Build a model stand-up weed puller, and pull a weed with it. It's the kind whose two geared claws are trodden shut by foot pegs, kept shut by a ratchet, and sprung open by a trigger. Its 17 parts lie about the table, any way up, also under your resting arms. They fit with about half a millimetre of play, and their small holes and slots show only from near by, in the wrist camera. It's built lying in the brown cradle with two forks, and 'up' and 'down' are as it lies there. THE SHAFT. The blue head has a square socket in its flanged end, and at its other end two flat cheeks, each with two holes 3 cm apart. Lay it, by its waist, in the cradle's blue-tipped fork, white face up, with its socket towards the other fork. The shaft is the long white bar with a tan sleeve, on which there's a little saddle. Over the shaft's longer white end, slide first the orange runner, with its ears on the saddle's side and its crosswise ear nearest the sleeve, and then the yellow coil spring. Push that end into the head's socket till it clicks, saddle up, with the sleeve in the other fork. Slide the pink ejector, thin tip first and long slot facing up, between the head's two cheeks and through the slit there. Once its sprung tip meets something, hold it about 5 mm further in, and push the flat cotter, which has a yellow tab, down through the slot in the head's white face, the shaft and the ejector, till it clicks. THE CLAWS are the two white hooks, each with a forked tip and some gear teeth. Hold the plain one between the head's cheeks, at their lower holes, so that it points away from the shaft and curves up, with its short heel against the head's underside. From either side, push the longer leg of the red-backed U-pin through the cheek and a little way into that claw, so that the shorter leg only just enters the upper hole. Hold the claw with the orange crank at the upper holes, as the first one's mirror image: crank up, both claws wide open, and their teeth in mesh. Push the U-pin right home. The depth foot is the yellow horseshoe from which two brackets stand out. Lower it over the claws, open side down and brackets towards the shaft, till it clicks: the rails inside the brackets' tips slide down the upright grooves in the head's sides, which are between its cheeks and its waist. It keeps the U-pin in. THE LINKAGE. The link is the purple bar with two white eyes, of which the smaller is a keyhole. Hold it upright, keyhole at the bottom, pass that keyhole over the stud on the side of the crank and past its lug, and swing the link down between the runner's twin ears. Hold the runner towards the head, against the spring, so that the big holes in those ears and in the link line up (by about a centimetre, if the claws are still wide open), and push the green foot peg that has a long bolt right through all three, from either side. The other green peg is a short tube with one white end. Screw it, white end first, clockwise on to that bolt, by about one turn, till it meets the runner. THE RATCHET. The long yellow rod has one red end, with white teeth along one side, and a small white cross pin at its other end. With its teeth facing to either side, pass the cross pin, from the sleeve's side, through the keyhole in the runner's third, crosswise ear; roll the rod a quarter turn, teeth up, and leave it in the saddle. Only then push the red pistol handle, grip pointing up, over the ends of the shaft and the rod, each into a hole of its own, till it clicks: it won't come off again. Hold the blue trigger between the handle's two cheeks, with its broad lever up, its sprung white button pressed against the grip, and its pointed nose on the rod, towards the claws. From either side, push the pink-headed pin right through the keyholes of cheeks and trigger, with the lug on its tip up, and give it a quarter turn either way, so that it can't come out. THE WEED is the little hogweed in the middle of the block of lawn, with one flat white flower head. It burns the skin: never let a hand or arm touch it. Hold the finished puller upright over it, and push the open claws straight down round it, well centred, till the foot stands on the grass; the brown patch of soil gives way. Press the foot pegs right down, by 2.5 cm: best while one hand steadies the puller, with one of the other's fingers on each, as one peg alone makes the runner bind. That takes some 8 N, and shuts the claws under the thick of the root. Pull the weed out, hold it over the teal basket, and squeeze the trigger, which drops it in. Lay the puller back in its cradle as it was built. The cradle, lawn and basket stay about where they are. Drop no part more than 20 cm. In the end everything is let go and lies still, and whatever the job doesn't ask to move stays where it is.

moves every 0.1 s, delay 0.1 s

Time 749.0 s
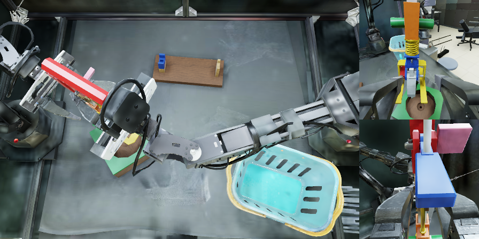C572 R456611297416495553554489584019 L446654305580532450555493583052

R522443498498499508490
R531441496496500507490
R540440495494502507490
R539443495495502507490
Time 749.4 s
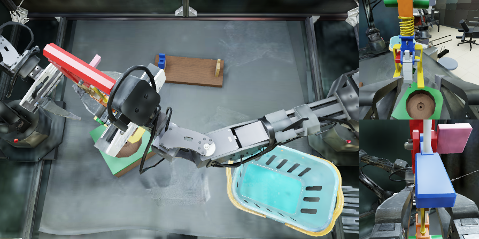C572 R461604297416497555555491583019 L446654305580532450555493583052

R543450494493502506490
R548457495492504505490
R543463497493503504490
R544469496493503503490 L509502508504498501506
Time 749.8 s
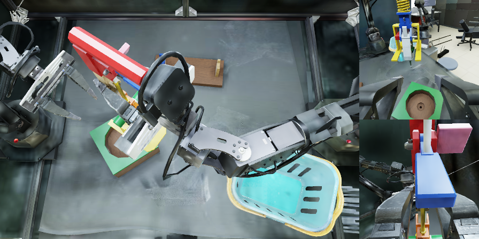C572 R472595295419501559559498581019 L446654305580532450555493583052

R547474497493504501490 L519503515509496501506
R542475499494503502490 L520502515509496501500
R544477498493503501490 L525500516512496500500
R546480500493503500490 L530500520514495500500
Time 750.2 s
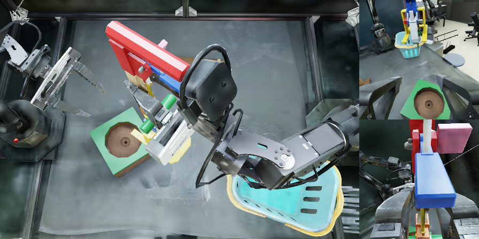C572 R484593293422508562562502578019 L451656309582537456551489586057

R541481500494503501490 L527500516513496500500
R542483500494502500490 L529497515514495499500
R545486501494503499490 L532496516515495498500
R539486502494503499490 L528495512514496498500
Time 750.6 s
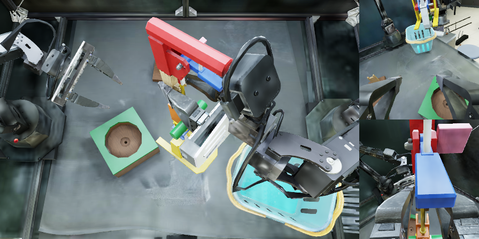C572 R496592292425517564566505575019 L461657314584543468545477586057

R540488502494502499490 L529492510514496497500
R543491503494502498490 L533490511515495496500
R538491503495502498490 L529490508513496496500
R539492503496502497490 L530487506514496495500
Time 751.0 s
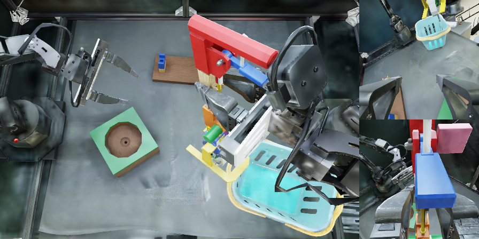C572 R509593293429526565569506572019 L471658318586546480539463584057

R541495504495502496490 L532485505515496494500
R536494504496502497490 L528484502513497495500
R536495504496501497490 L528482500513496494500
R539498506496502496490 L531479499515495492500
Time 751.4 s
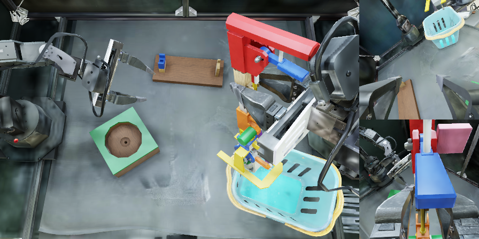C572 R520594293433535566571504570019 L481657319588546491534449579057

R534498505496501497490 L527480496513497493500
R533504504497501497490 L525481487511500493500
R533511503497501496490 L525480480510502493500
R528509502497501497490 L520481480508502494500
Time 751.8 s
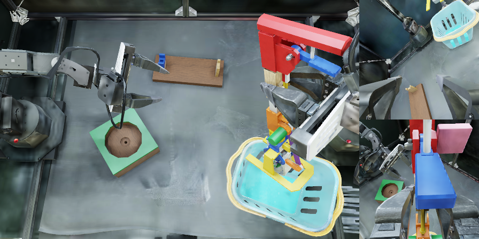C572 R532597294437543565573502569019 L490654317591542500529437573057

R521516500498501498490 L512479500507496493500
R516525499 L507475522507488491500
R511521498 L504476525506488492500
R507519498 L510477501506495493500
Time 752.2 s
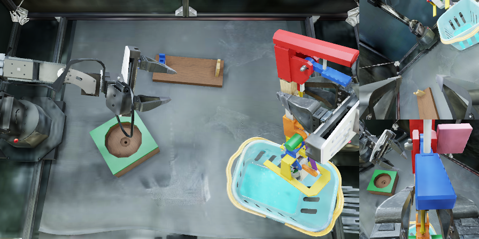C572 R539605294440547565574500568019 L494651318593536509521430568057

R504518498 L518478479507501494500
R502514498 L517480473506503494500
R503515498500499502490 L518474472508500491500
R504518499 L519467475511497488500
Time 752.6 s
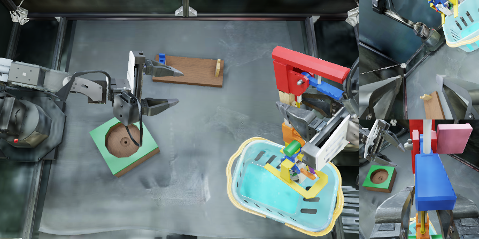C572 R541613294441548565574500567019 L499649313594531513517424563057

R503513498 L516468479509497489500
R501504498 L512466475509497488500
R499497499 L511463473510496486500
R499495499 L509464474509497487500
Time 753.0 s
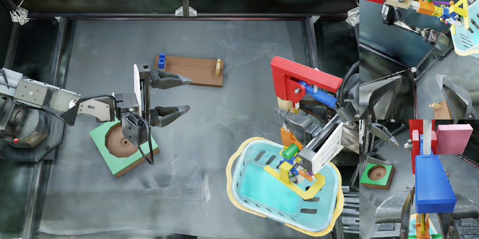C572 R542619293441548565574499568019 L504643306596520521506416555057

R499494499 L505464469508498486500
R498494499 L503461468508497485500
R498494499 L501462468507497485500
R498494499 L498461465506497485500
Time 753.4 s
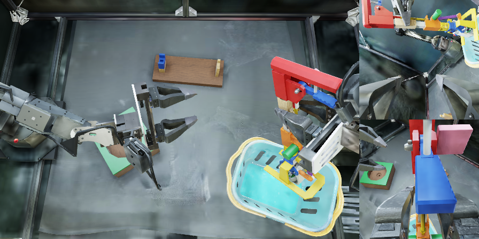C572 R542619293441548565574499568019 L506636296596507526494411546057

R499494499 L495460465506497484500
R499494500 L493460464506497484500
R499494500 L503459468505497485500
R499494500 L513457472503497486500
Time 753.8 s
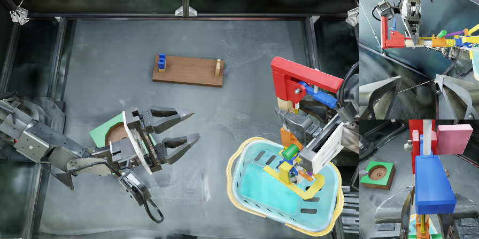C572 R542619293441548564573500568019 L506629284595492530480410538057

R499495499 L519457476502498487500
R499495500 L524460486501499490500
R499495500 L525465494500500493500
R499495500 L524469500500501495500
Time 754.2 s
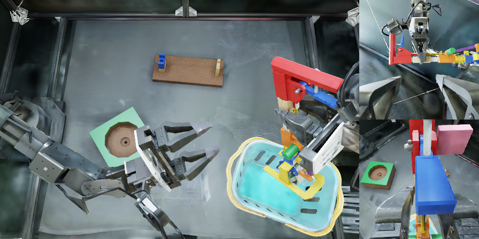C572 R542619293440548564573500568019 L514621277593483532472411535057

R499495500 L519472506500500495500
R499495500 L514472507499500495500
R499495500 L510473506499500495500
R499496500 L508475505500500495500
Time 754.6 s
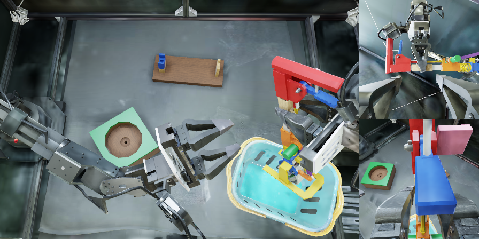C572 R542619293440548564573500568019 L522618277593482532471411535057

R499496500 L506476505500500495500
R499496500 L504476505500500495500
R499496500 L503476504500500495500
R499496500 L502475504500500495500
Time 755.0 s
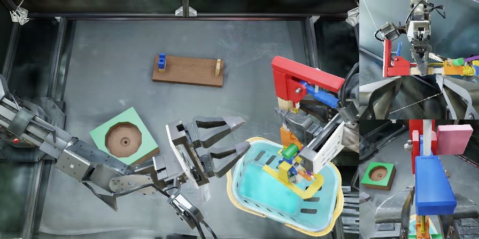C572 R542618293440548564573500568019 L526617278593482532471411534057

R499496499 L503475504499500495500
R499496500 L500475504499500495500
R499497499 L497477504500500495500
R499497499 L495478503500500495500
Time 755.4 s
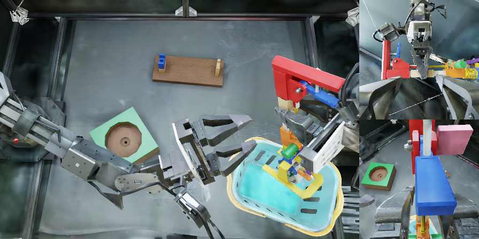C572 R542618293440547565573500568019 L528617279593482532471411534057

R499497500 L495478502500500495500
R500497500 L495478502500500495500
R500497499 L494478502499500495500
R500497499 L494478502499500495500
R499497500 L494478502499500495500
R499497500 L494477502500500495500
R500498500 L494477502500500495500
R500498500 L495479503499500495500
R499497500 L494480503499500496500
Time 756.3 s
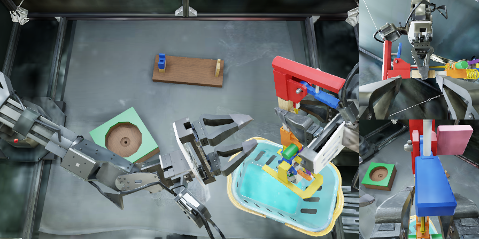C572 R542618293440547564573500568019 L528616279593482532471411534057

R499497500 L494480503499500496500
R499497500 L495481504499500496500
R499497500 L495482503499500496500
R499497500 L494481503499500496500
L495482503500500496500
L495482503500500496500
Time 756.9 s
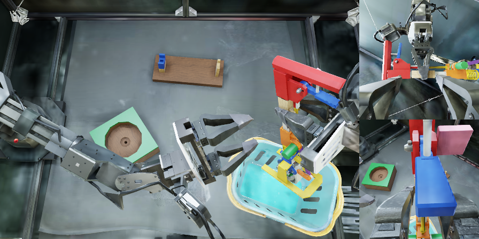C572 R542618293440547564573501568019 L528616278593482532471411534057

L494481503499500496500
L494481503499500496500
L494481503499500496500
L494481503499500496500
